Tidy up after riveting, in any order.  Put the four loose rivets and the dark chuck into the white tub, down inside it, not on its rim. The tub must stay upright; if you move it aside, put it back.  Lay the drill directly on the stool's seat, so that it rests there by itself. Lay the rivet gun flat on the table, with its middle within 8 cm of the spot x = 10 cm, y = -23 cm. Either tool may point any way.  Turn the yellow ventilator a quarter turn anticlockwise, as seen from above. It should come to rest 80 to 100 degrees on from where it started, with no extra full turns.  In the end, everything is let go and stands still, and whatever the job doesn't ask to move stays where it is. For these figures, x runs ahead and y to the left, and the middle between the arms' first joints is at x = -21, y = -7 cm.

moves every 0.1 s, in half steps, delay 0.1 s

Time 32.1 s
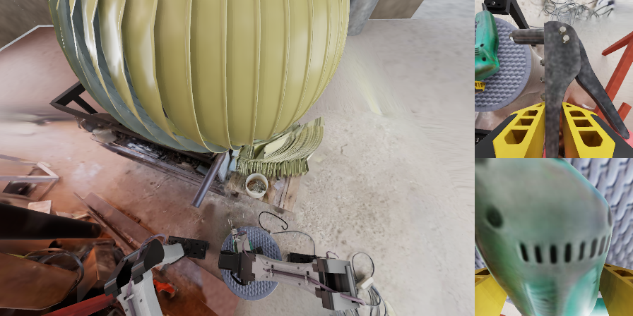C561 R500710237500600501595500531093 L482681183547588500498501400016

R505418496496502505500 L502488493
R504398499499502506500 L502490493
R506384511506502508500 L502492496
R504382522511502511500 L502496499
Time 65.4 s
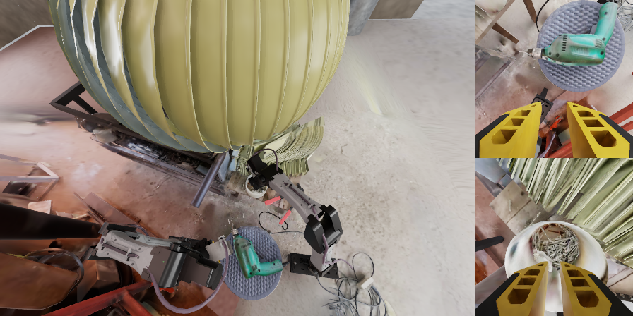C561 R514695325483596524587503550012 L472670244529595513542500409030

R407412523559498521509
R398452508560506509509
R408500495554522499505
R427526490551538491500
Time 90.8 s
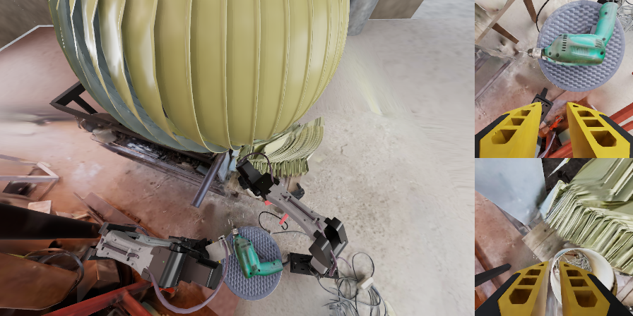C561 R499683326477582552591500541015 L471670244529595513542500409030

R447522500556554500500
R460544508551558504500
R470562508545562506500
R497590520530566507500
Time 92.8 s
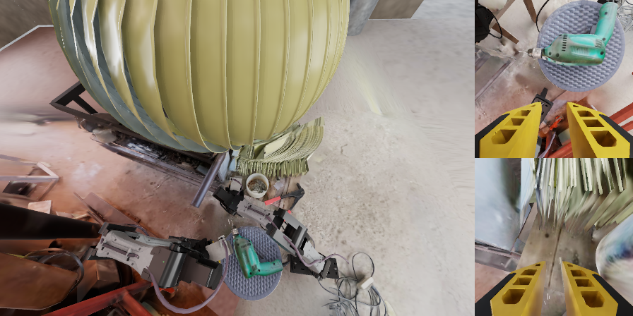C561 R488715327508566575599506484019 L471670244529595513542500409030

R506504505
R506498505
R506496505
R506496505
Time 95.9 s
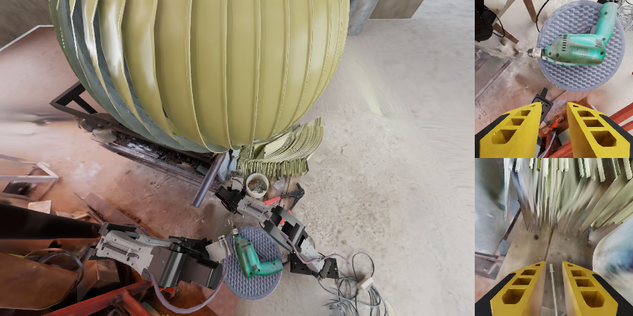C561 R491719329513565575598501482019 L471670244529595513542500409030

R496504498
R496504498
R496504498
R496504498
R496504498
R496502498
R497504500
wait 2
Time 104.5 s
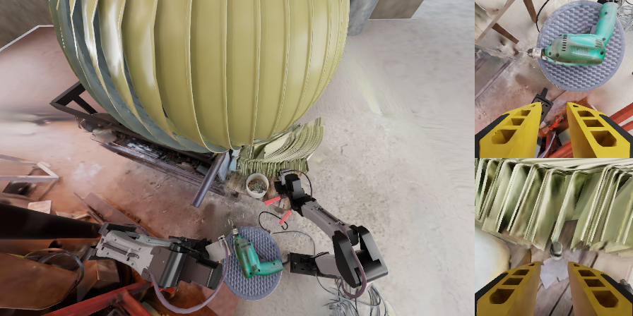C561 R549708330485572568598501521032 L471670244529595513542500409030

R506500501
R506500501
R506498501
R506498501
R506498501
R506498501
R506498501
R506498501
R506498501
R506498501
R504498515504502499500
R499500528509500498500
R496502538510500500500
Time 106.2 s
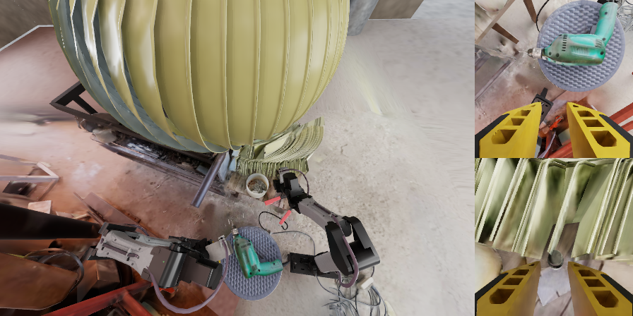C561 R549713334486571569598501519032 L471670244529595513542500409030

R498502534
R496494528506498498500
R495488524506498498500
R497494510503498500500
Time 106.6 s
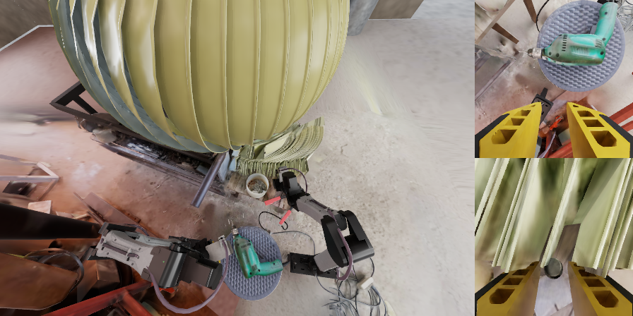C561 R549715336486571569598501519032 L471670244529595513542500409030

R500508497497498500500
R499508496
R500508497
R500508497
R500508497
R500508497
R500508497
R499506498
R499504498
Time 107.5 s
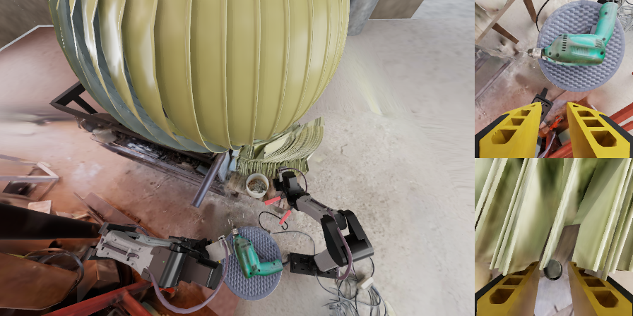C561 R549716336486572569598501519032 L471670244529595513542500409030

hold
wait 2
R499500498500498500495
R499500498500500500495
R499500498501500502490
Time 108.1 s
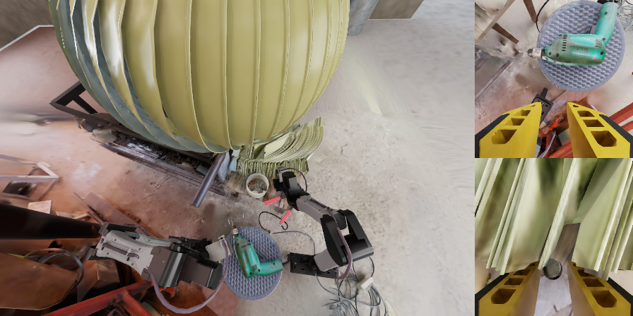C561 R549716336487572568598500519029 L471670244529595513542500409030

R499500498501500502490
R499500498500500500490
R499500498500500500490
R499500498501500502495
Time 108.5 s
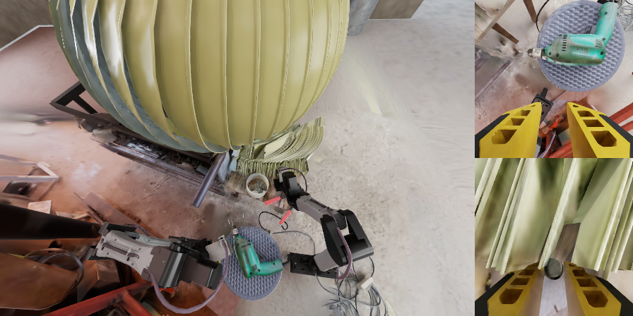C561 R549716336487572568598500519021 L471670244529595513542500409030

R499500498501500502495
R499490486500500500495
R501480472500498500505
R501468462497494500500
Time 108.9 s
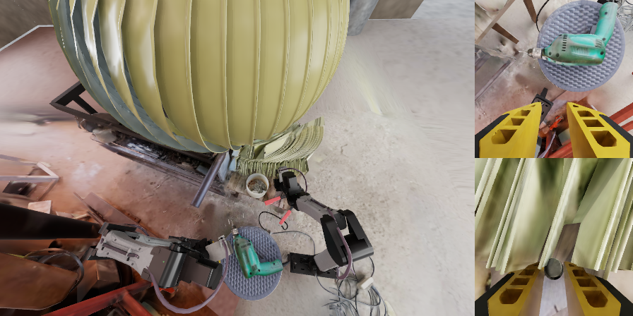C561 R550716335487572568598500519021 L471670244529595513542500409030

R497458460497492500500
R493426458489482506500
R488398451480476510500
R474370472482474506500
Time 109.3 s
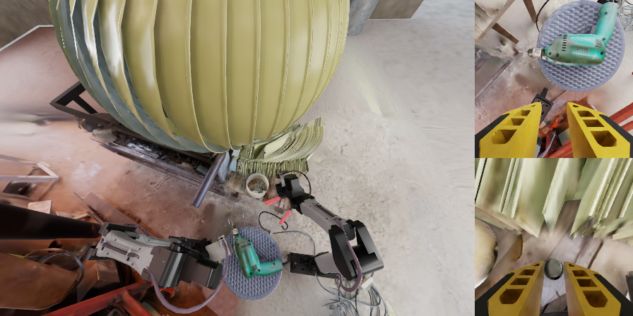C561 R552715324487583555597500523021 L471670244529595513542500409030

R456348506496474501500
R436342522502478496500
R423348518502480493500
R400372521502482493500
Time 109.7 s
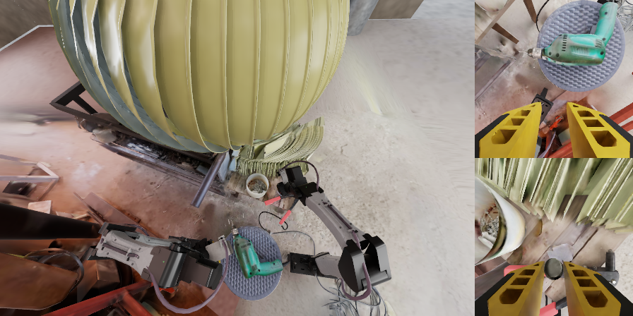C561 R548697319484591538594503533021 L471670244529595513542500409030

R389406522498484491500
R380462521493486490500
R377492524492488493500
R395538528495492494500
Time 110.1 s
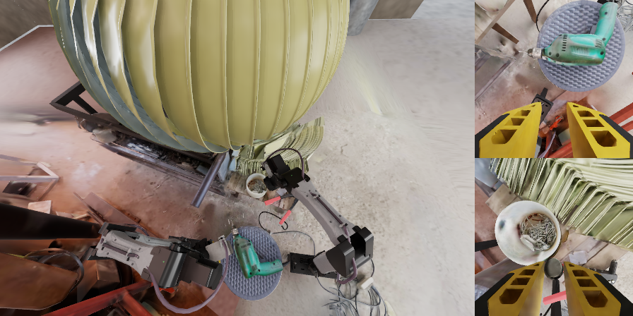C561 R529686321484594529589501546021 L471670244529595513542500409030

R412568530496496495500
R445584530
R463582531504502499500
R485560517503502498500
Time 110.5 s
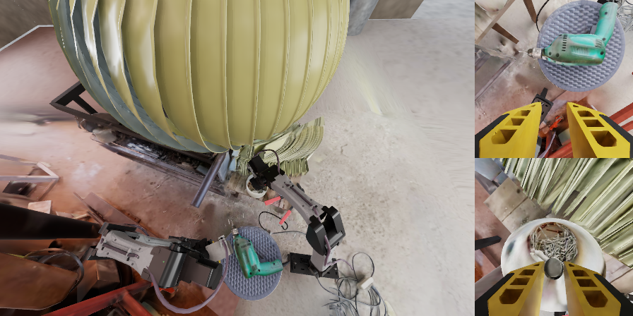C561 R516700325486596524587501550021 L471670244529595513542500409030

R499554498498502494500
R500532497498502497500
R500512503500504503500
R496500505
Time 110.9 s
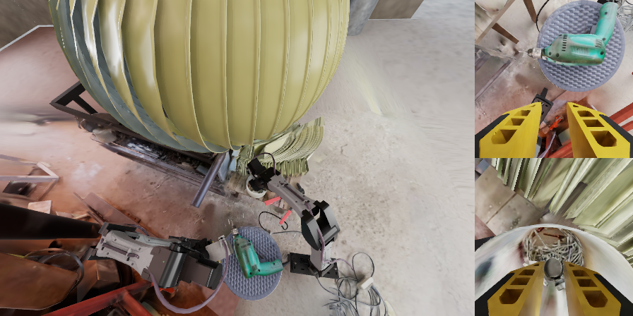C561 R516708325488597521587500550021 L471670244529595513542500409030

R492498503
R495496504
R495496504
R495496504
R495496504
R494494505
R494494505
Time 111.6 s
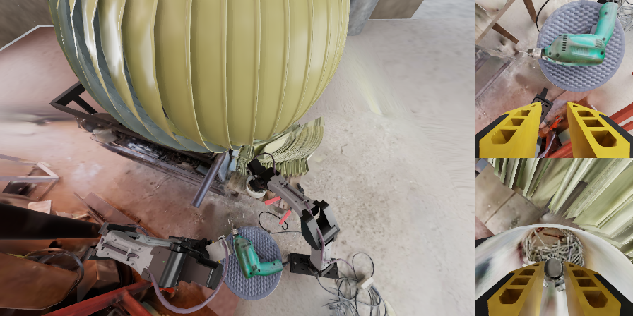C561 R516709325488597521587500550021 L471670244529595513542500409030

R495496504
R495494504
R495496504
R497496502
R497494502
R496496501501502502514
R496494501501502502508
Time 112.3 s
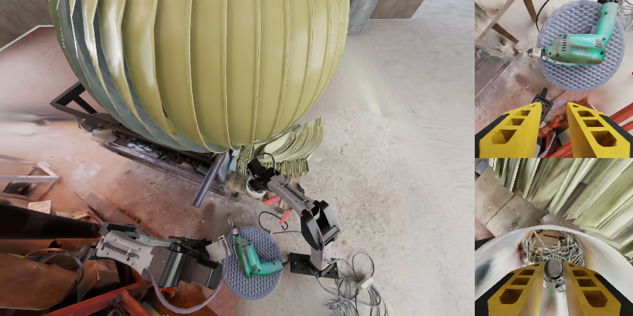C561 R516709325488597522587500549023 L471670244529595513542500409030

R495494504
R495494504
R495494504
R495494504
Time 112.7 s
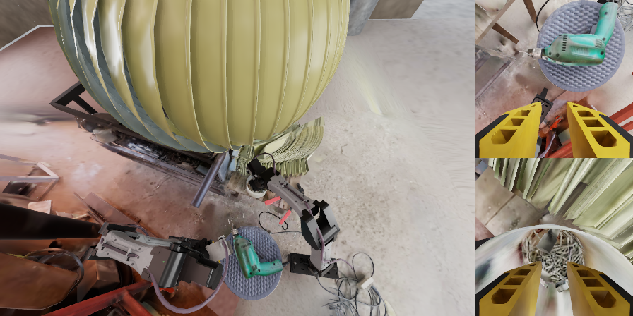C561 R516709325488597522587500549030 L471670244529595513542500409030

R495494504
R498464497504500502500
R500432493
R502402483
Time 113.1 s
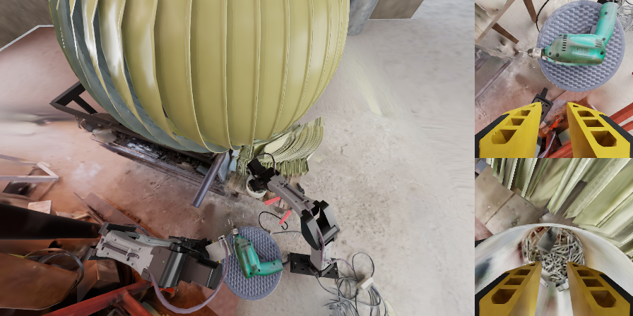C561 R517708324489597520587500549030 L471670244529595513542500409030

R499374483509498505500
R505362476513500507500
R508360474516502508500
R521384451514504505500
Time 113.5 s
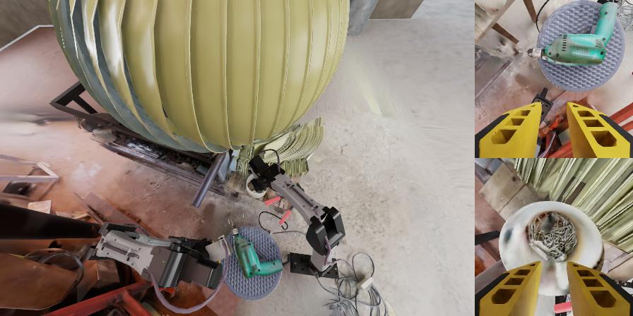C561 R520695320490598518588500548030 L471670244529595513542500409030

R530404431511508501500
R545420410508510501520
R555432395506514498520
R553442399504512499511
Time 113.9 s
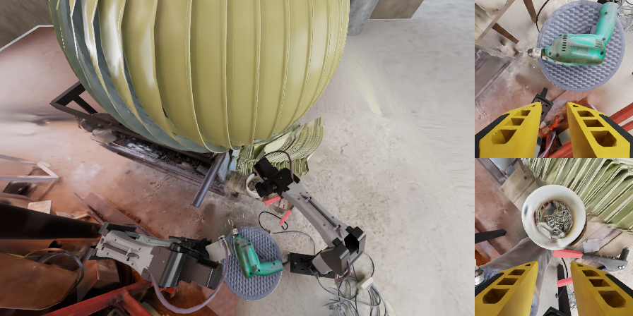C561 R525681308489597521589500545044 L471670244529595513542500409030

R548446408507512500500
R536460432507508500500
R526472452507506500500
R516486472504502499500
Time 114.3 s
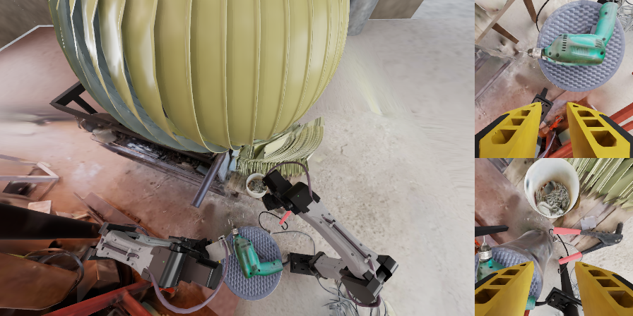C561 R531672295489597524591501540049 L471670244529595513542500409030

R514494482
R507502492502502499500
R502508499500502500500
R502508499
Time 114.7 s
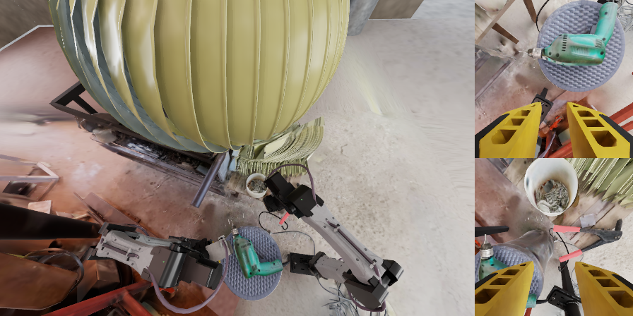C561 R532672293489596524592501539049 L471670244529595513542500409030

R500504500
R500504497
R500504497
R500504497
R500504497
R500504497
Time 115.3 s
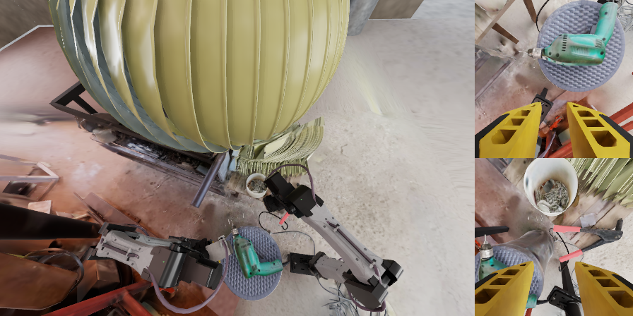C561 R532672294489596524592501539049 L471670244529595513542500409030

hold
hold
hold
hold
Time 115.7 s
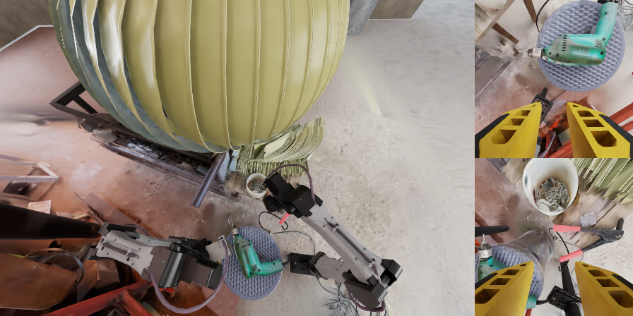C561 R532673293489597523592501539049 L471670244529595513542500409030

hold
hold
hold
hold
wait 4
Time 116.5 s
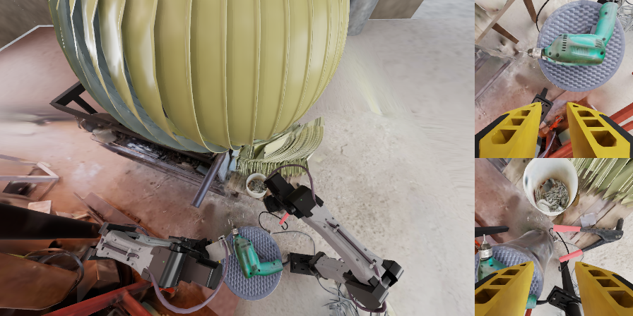C561 R532673293489596524592501539049 L471670244529595513542500409030

hold
hold
hold
hold
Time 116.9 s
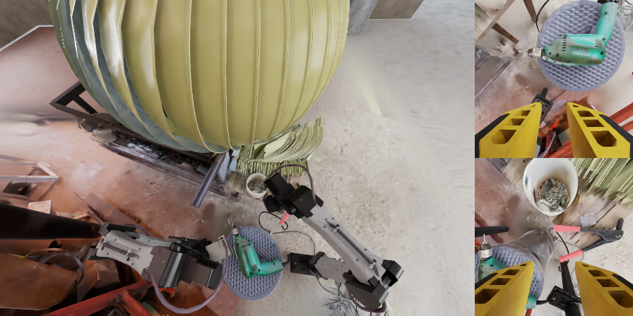C561 R532673293489596524592501539049 L471670244529595513542500409030

done
